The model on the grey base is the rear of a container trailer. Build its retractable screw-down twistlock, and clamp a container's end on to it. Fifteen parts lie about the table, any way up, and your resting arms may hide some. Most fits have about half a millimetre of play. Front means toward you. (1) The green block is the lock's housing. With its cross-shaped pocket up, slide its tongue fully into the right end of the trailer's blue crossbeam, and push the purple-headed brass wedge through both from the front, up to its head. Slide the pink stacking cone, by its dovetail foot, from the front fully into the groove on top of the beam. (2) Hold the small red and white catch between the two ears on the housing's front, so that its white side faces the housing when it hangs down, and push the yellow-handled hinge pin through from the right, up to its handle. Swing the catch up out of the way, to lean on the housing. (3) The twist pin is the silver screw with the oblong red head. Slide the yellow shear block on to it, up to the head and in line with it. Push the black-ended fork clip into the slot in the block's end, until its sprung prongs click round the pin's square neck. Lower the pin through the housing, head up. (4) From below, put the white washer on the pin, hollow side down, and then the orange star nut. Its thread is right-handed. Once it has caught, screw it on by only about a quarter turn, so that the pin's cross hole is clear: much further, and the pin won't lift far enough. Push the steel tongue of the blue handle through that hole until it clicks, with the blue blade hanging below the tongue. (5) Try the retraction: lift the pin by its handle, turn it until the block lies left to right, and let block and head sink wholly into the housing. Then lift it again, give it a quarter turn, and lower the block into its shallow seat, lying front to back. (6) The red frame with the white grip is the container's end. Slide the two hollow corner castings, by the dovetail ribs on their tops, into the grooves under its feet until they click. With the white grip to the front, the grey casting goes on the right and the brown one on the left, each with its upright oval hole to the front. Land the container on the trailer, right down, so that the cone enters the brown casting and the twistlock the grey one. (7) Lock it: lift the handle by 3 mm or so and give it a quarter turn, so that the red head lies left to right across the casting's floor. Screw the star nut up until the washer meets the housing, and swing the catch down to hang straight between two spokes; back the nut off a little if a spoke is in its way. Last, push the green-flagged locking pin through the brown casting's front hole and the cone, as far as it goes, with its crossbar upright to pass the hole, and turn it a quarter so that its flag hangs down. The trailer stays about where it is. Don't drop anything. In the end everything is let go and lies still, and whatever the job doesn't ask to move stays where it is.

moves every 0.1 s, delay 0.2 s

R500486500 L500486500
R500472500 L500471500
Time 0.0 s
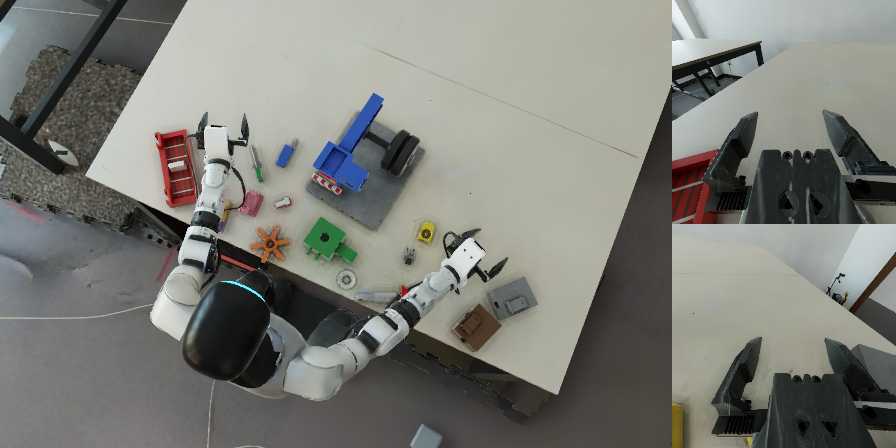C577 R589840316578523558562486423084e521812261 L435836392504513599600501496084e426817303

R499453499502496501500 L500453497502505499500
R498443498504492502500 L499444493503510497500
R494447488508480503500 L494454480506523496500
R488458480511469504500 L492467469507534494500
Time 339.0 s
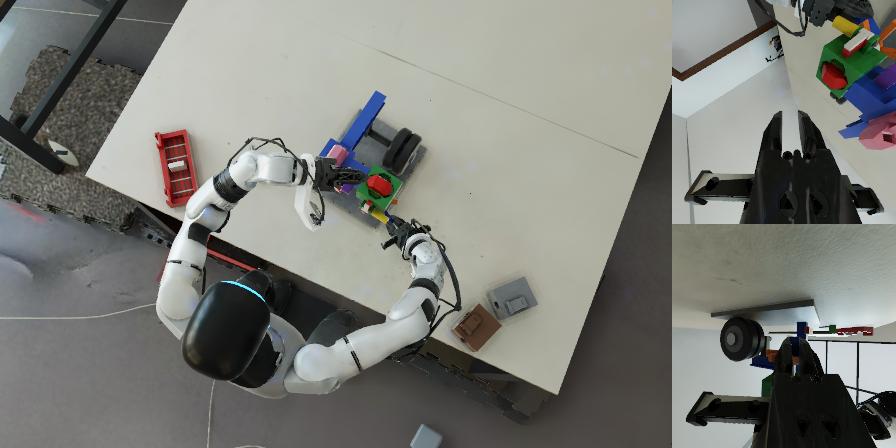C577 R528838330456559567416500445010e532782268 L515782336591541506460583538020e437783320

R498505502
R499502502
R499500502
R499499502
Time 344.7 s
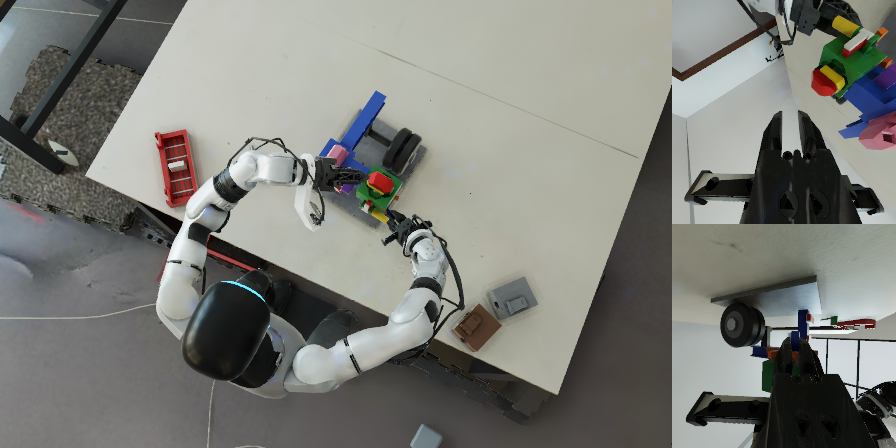C577 R528829331456558568416500446010e533775266 L515782336591541506460583538020e437783320

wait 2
R498499500501505500491
R496498500501510499491
R494499498500512500490
R494500498500513500490
R494500499501513501490
R494500498501513501490
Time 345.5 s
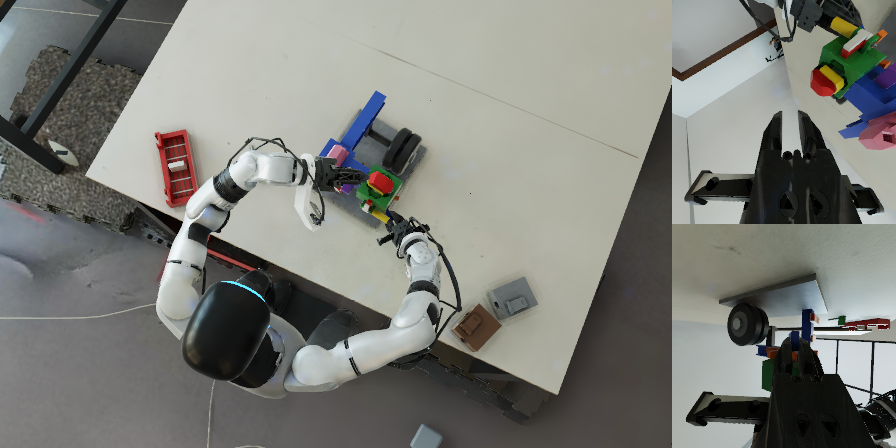C577 R527829331466559573410501457010e534772264 L515782336591541506460583538020e437783320

R494500498500513501490
R494500499500514501490
R495500499500509501490e502501494
R497500499500504501490e502503495
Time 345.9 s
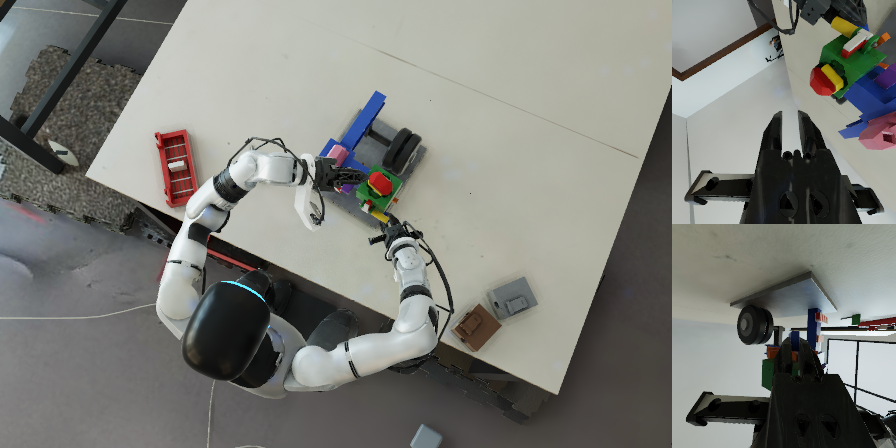C577 R526829330477558578405502470010e534770262 L515782336591541506460583538020e437783320

R498500500
hold
hold
hold
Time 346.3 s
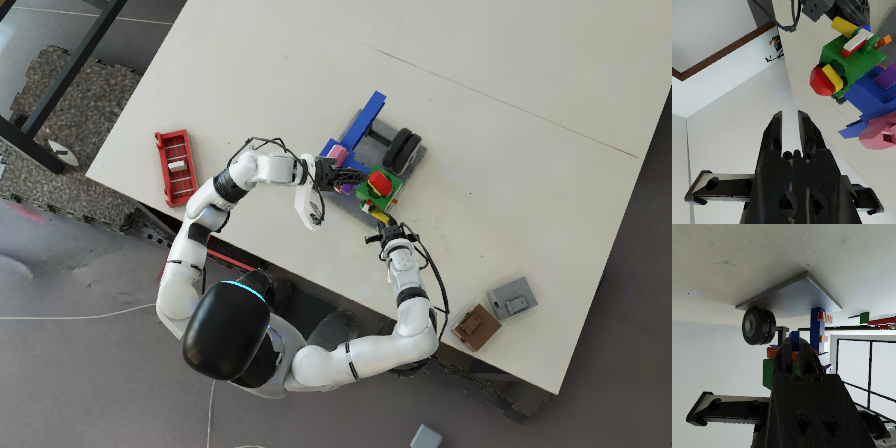C577 R526829330481559579403501476010e535770261 L515782336591541506460583538020e437783320

R498499500500504500490
R497498499500507499490
R496499499500509500490
R495500499500509500490
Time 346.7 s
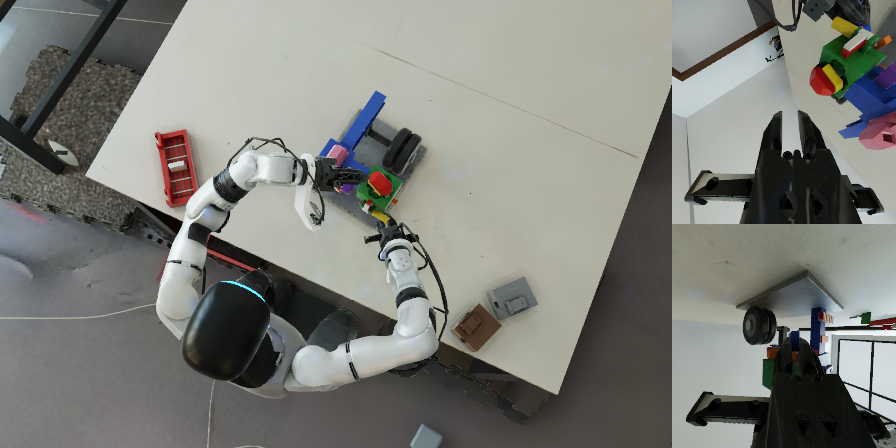C577 R525829330483558579402502478010e535770261 L515782336591541506460583538020e437783320

R494500500500512501490
R493500500500515501490
R492499500501517502490
R492499500501518502490
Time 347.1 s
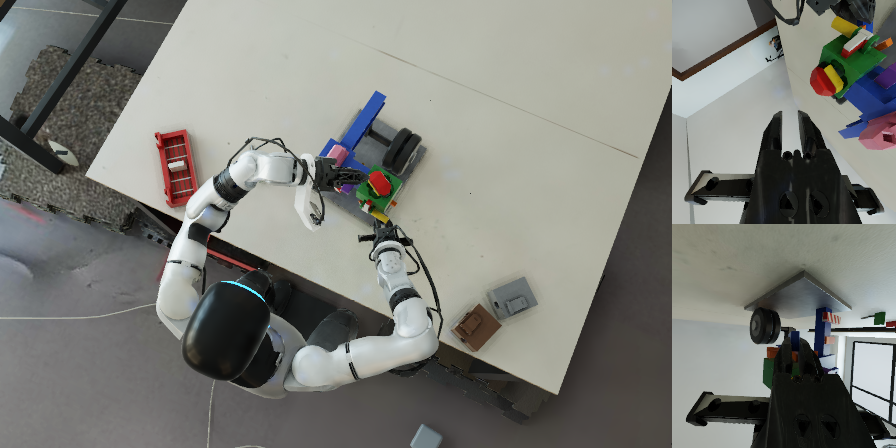C577 R524829330494559581400503491010e535770261 L515782336591541506460583538020e437783320

R492499501501518502490
R492500501500517502490
R492500501501517502490
R492500500501517501490
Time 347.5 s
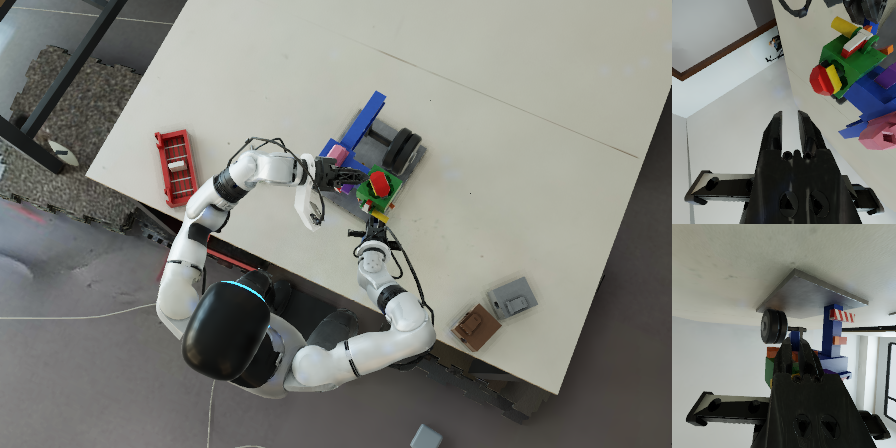C577 R522829330512558581401503512010e533771265 L515782336591541506460583538020e437783320

R492500501501517501490
R492499501500517501490
R493500501500517502490
R493500502500517502490
